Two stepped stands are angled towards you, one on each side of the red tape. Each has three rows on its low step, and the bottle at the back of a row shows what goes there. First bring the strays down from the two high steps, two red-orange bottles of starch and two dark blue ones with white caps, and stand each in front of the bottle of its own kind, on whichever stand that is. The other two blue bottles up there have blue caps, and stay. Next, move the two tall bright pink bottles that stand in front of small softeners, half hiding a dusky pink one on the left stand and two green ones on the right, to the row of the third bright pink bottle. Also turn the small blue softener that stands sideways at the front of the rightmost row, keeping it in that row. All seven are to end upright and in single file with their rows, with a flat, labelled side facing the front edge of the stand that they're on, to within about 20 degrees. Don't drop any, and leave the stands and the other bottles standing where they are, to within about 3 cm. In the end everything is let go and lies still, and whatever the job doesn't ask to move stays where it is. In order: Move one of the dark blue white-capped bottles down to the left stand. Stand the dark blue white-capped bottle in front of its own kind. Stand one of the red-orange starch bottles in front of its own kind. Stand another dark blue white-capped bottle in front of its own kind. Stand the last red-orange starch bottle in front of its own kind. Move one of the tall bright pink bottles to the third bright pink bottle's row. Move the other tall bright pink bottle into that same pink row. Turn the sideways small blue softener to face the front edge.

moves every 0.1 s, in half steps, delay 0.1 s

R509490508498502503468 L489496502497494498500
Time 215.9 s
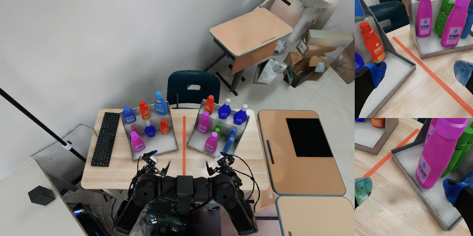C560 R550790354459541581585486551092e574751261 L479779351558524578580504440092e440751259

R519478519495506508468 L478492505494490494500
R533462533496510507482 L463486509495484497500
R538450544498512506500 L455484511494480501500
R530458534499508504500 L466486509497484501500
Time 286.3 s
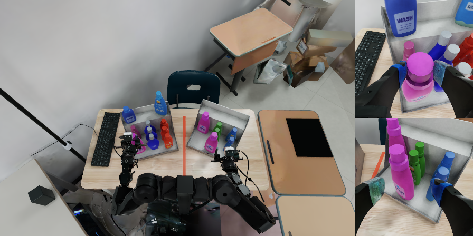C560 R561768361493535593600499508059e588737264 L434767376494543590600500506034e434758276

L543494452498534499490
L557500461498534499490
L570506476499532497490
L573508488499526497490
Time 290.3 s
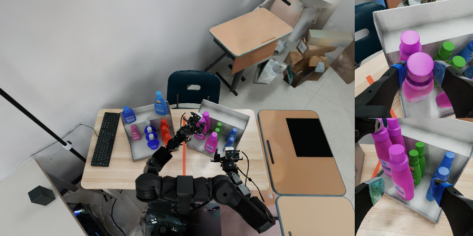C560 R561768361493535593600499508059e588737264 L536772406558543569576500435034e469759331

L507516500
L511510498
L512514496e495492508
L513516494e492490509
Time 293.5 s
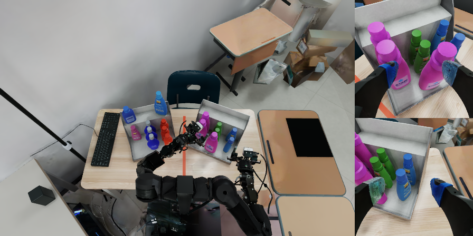C560 R586762358512534593599499487059e581736256 L538769385571543556562500422060e457761327

R514496497 L513502473500506500500
R511498498e489514498 L509502479
R508500498e489516498 L506502483500504500500
R507500500 L506502483
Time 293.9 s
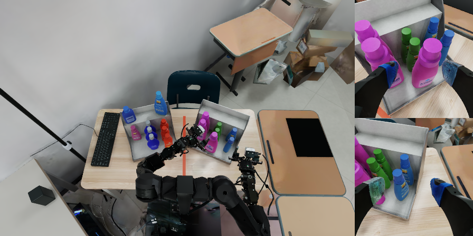C560 R588761358514534593599500485059e580737255 L541770380573543554560500420060e457762326

L507502485500504500500
L507502485502506501500
L507500485
L506500487
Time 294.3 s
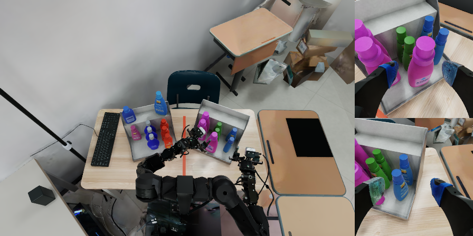C560 R588761358514534593599500485059e580738255 L542770378574543552557500418060e457762326

L503500492
Re494510501
Re494510501
hold
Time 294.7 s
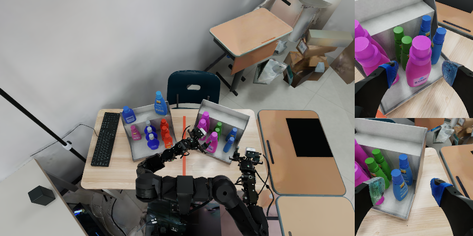C560 R589761358514534593599500485059e579739255 L542770377574543551557500418060e457762325

hold
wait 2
L508506505
L520510510
L530518517
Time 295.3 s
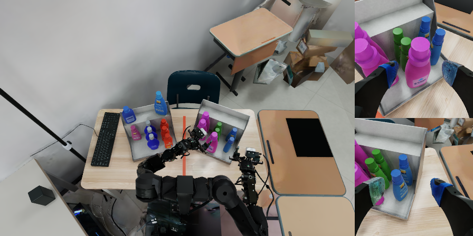C560 R589761358514534593599500485059e579739255 L544770377574543551557500418060e458762326

L534520522
L533518526
L531516525
L525514521
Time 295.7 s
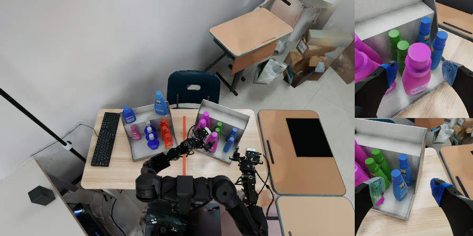C560 R589761358514534593599500485059e579739255 L550774380575543551557500418060e464762327

L520510518
L511506512500500500460e505488515
L503500507501500498460e497490512
L498498506503500499460
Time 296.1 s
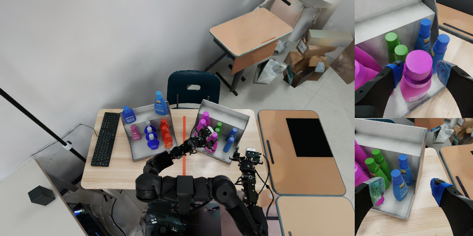C560 R589761358514534593599500485059e579739255 L554776382575543551556499417040e468761329

L497498505502500501466
L498498503502500501466
L498498503502500501466
L498490503
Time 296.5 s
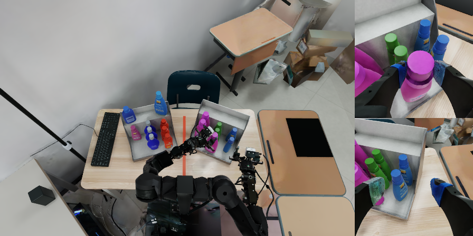C560 R589761358514534593599500485059e579739255 L554776382575542550556499417034e468760330

L498482503
L498470503
L501456503
L504458505503500495490
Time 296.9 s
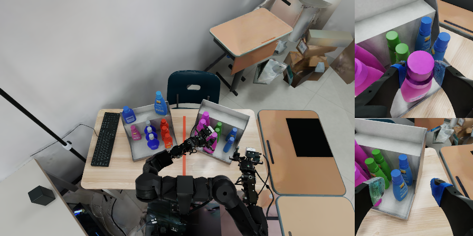C560 R589761358514534593599500485059e579739255 L553776382573547550556500417034e467760330

L507464507505500492490
L509472504505502492490
L508474503504502493490
L508474503504500493490
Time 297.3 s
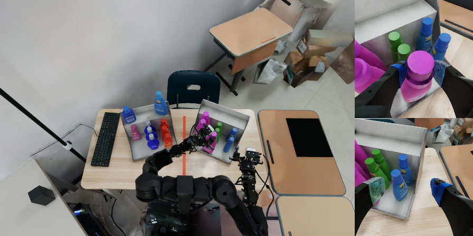C560 R589761358514534593599500485059e579739255 L552774382573547550557500418034e467759331

L508476503506500494490
L506480502506502494490
L504486501
L502494501
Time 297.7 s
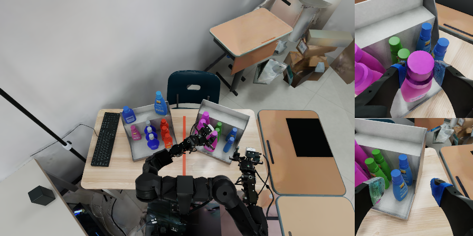C560 R589761358514534593599500485059e579739255 L553772383574544551556500417034e467759331

hold
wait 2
L488486500500494500490
L475472498500488500490
L452470504500484500490
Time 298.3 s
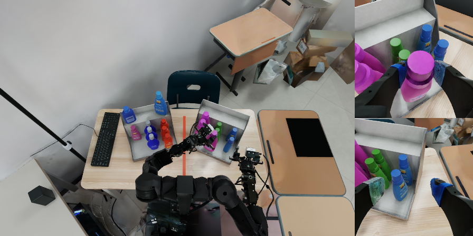C560 R589761358514534593599500485059e579739255 L552769383573544552558500419034e466759331

L439476510500484500490
L431496522498484499490
L434512528497486501490
L453516524497492501490
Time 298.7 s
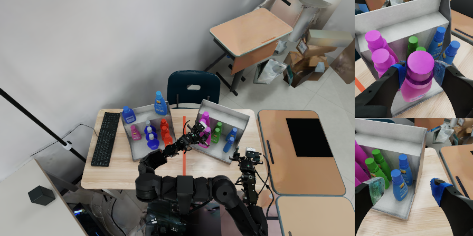C560 R589761358514534593599500485059e579739255 L540765386567543560567500425034e460759330

L468522520500496500490
L476528518500496500490
L476538518496494502490
L483528511496496502490
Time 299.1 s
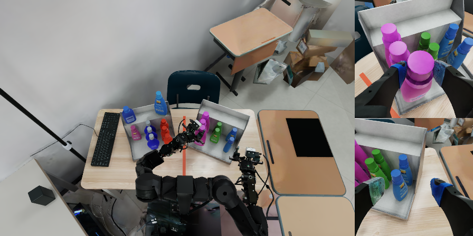C560 R589761358514534593599500485059e579739255 L535768390566542563569501427034e456759329

L491524506
L494524501
L493528500
L494528501
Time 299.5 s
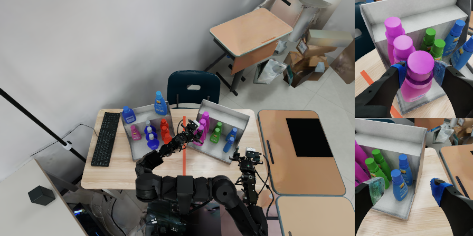C560 R589761358514534593599500485059e579739255 L533771392565542563570500428034e456760328

L496524499
L497524498
L498526496
L497526498
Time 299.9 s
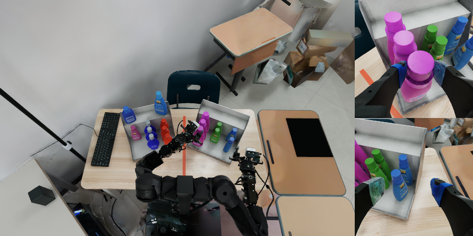C560 R589761358514534593599500485059e579739255 L533774392565542563570500428034e456760327

L498520496496500502527
L499512497497500501527
L498512496496500502522
L494522494494500506500
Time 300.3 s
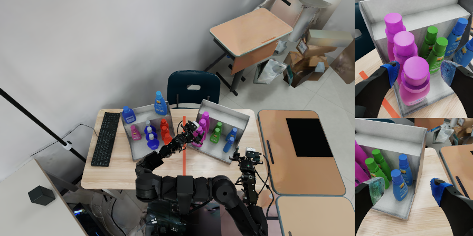C560 R589761358514534593599500485059e579739255 L533774392566540564570500428058e456761327

L494522494494500506500
L496520495495500504500
L498514496
L498508496
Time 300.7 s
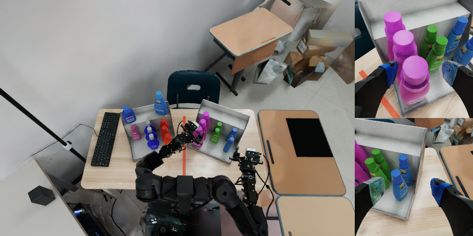C560 R589761358514534593599500485059e579739255 L533774392565541564570500428060e456761327

L497508498
L498506499
hold
hold
hold
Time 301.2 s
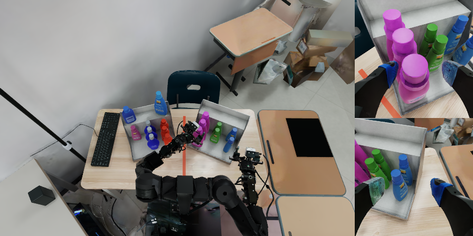C560 R589761358514534593599500485059e579739255 L533775392565542563570500428060e455761327

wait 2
R498504503497496501500 L491490492
R497510508494492501500 L483480486
R497516515490486501500 L464470479501494498500
R500522519488480500500 L448466473502490497500
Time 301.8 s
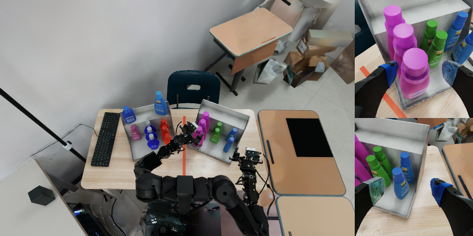C560 R588763358510537592599500489059e580739256 L530774390564543563570501428060e452761325

R501522520489478498500 L436476473503488495500
R502524518488480500500 L432484477503486495500
R501522517490480501500 L435490479502486497500
R499522516489480498500 L437492480504486498500
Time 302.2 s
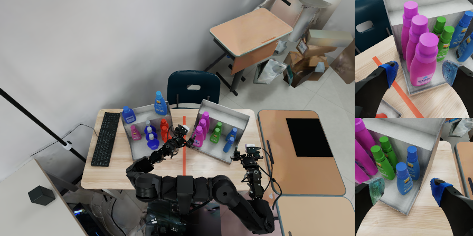C560 R588767362496544590600499504059e586737262 L517771385559542569576501435060e443760318

R498526518489480498500 L432494480505486496500
R496524517488480500500 L432498480503484495500
R499526516488480500500 L432498480502484497500
R498526518489480498500 L432498480502484497500
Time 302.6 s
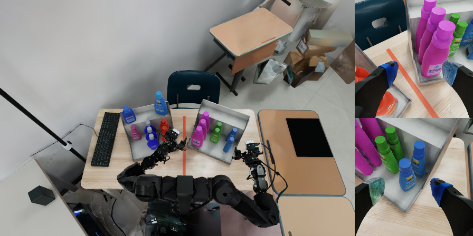C560 R587772366484551585598499519059e592734268 L504771381552539576582501443060e434758309

R498524518491482496500 L433498482504484498500e469484444
R498522518491480496500 L432500480503482499500e471480443
R499522516489480498500 L430500479504482498500
R502522516491482496500 L433500478504484498500
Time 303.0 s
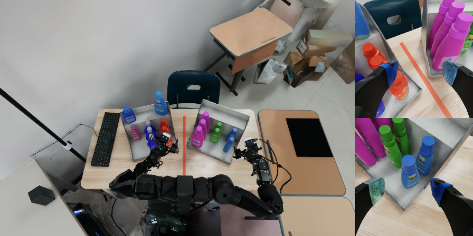C560 R586777369473557578594499533059e596731277 L490771377544536583588501453060e427753298

R500520514491484496500 L432500477501482498500
R500518512492486497500 L430498476500480500500
R501516510493486496500 L434498476502482501500
R502514508493490496500 L435496475502482501500
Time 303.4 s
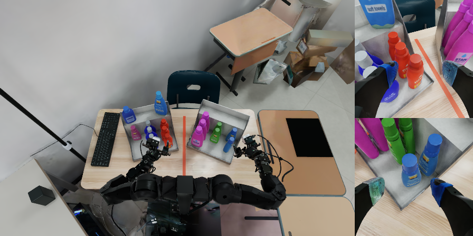C560 R585781372465562571590500544059e599725286 L476771373533534588594501465060e420744290

R503510507495492497500 L435494472500480500500
R504510505497492498500e496538495 L442494472499482502500e486444474
R499508504 L469498482499492502500e495474478
L475498484500492500500
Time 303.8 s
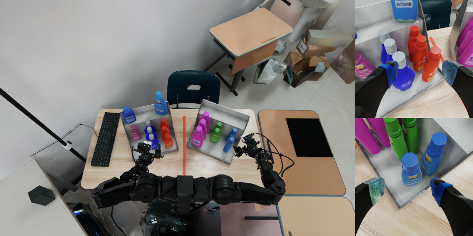C560 R585782373462564567587500550059e600724290 L464769369522534592597501476060e416732285

L472492484500490500500
L472494484499490502500
L478494486500492500500
L483496489498492499500e510508466
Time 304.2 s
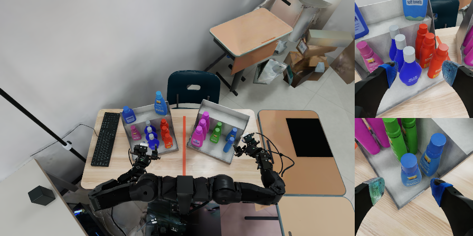C560 R585782373462564567587500550059e600725290 L459769366516534593598502482060e416728282

L485494493498494499500e511512464
L487490494501494498500
L487490494503494499500
Re502488504 L488494492
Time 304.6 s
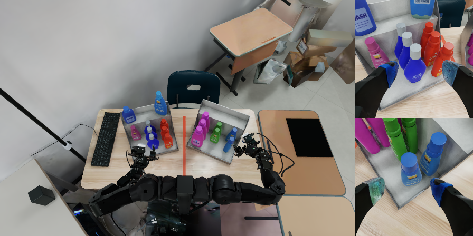C560 R586783373462564567587500550059e600725290 L456768364512535593599501486060e418729277

Re502488504 L487494494500496500500
L491494496e516516472
R501496503 L497494498e513518480
L498492503
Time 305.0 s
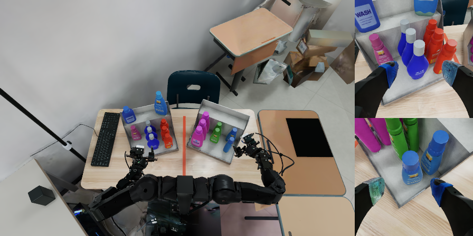C560 R585783373461565566586500551059e600724291 L454769362510536593599501488060e419730273

L502492504
L501492503
L501492503
L502496501
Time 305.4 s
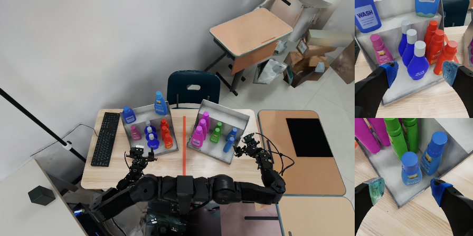C560 R585783373462564566586500550059e600724291 L453768363510536593599501489060e420731272

hold
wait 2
R495508508
R489518517
R485528523
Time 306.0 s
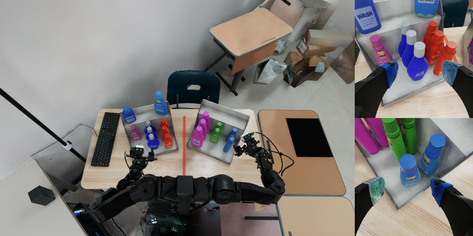C560 R585783375462564567587499550059e599726291 L454768363510535593599501489060e420731272

R484532525
R484530528
R485528523
R490518515
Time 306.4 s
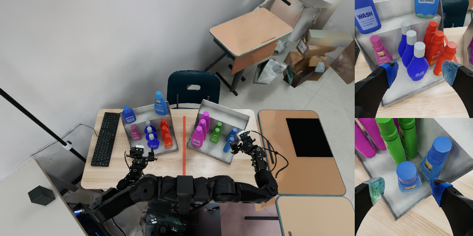C560 R582789380462564567587500550059e597737294 L454768363510535593599501489060e420731272

R492516512
R493516510e497504515
R493514507e500498512
R499508502498500499460
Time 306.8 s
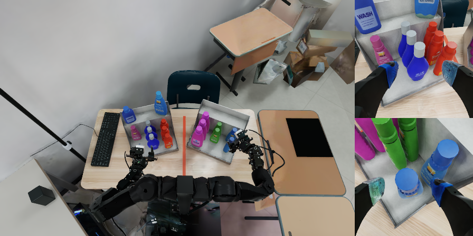C560 R580792382461564566586500550059e595741296 L454768363510535593599501489060e420731272

R503500502501500498460
R501500498500500500460
R500500500500500500468
R500500500500500500468
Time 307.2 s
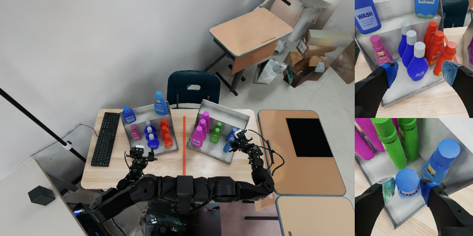C560 R580792383462564566587500550032e595740297 L454768363510535593599501489060e420731272

R501502498500500500468
R501496498
R500488500
R500482500
R497476501
R498478503
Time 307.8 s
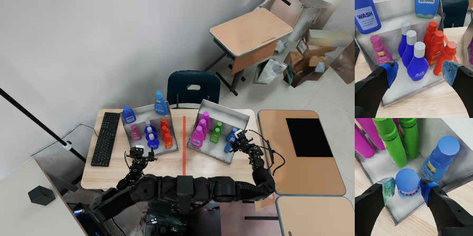C560 R580791382462566565587500550032e596739297 L454768363510535593599501489060e420731272

R501486506
R499494504
R499494504
R499494504
R499494504
R499494504
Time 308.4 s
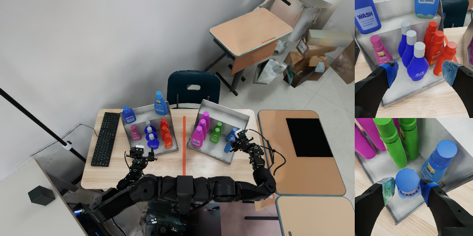C560 R581790382462565565587500550032e596738296 L454768363510535593599501489060e420731272

R498496503
R499496502
hold
hold
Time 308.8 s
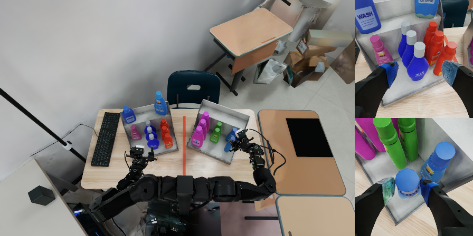C560 R581789382462565566587500550032e596738296 L454768363510535593599501489060e420731272

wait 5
R502500501500506500490
R502498501498514499490
R501496498498522499490
R500494500501526498490
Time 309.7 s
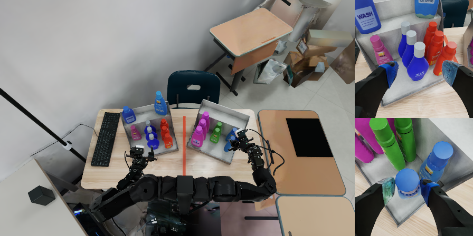C560 R581789383467565569590500543032e596738295 L454768363510535593599501489060e420731272

R498494499500530500490
R498494496500532500490
R499494497501534498490
R498496499500534500490
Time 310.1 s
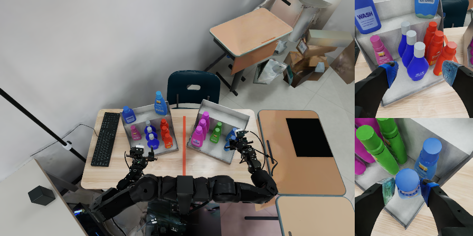C560 R582788383485565575598500520032e597737293 L454768363510535593599501489060e420731272

R496496499500534500490
R494498498500534500490
R496498499500534500490
R496500502500534500490
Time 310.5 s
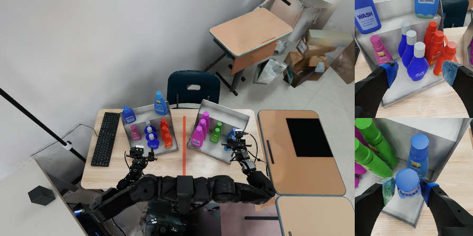C560 R582787382506565576600500492032e595740293 L454768363510535593599501489060e420731272

R494502501501534498490
R494504498501534498490
R494504498500534500490e438584503
R497502501500534500490e401610498
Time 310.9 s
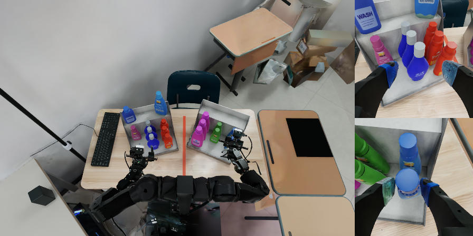C560 R583787382527565571594498467032e590749296 L454768363510535593599501489060e420731272

R498506499502538504490
R501508498502536501490
R500506500502532501490
R499506502501528503490
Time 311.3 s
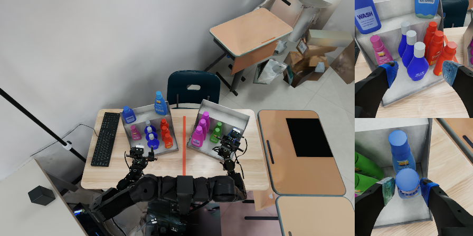C560 R582789382543565563583498444032e571766297 L454768363510535593599501489060e420731272

R502510501500522500490
R500512500500516500490
R501514498498508499490
R502512501
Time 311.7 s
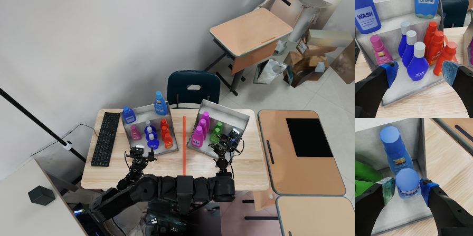C560 R582791381550566556574500433032e559770300 L454768363510535593599501489060e420731272

R505508503e461508498
R502506501501500498529e462508499
R498506499500500500529
R498504499498498499523
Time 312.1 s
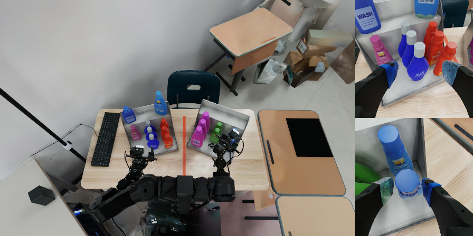C560 R582792382552565556573500432046e554771300 L454768363510535593599501489060e420731272

R498502499498498499505
hold
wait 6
R494486494501498498500
R487470487
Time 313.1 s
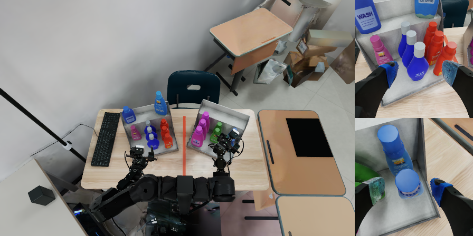C560 R582792381552565556574500432059e553771300 L454768363510535593599501489060e420731272

R480460487505490496500e479504481
R477458487509482494500e477506473
R481464478512476496500
R489460473514472493500
